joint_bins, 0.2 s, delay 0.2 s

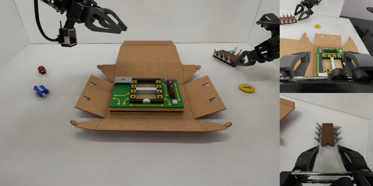R joints -26 36 24 97 35 -139, 478 -387 34, 67 32 -67, 43 -90 0, 67. L joints -7 22 21 -69 76 -62, 350 64 193, -17 -89 -43, -98 9 19, 67. Camera -110 -3 320, 80 2 -60, 2 -100 -1

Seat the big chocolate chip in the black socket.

130 133 125 133 128 124 255 128 128 128 128 128 128 255
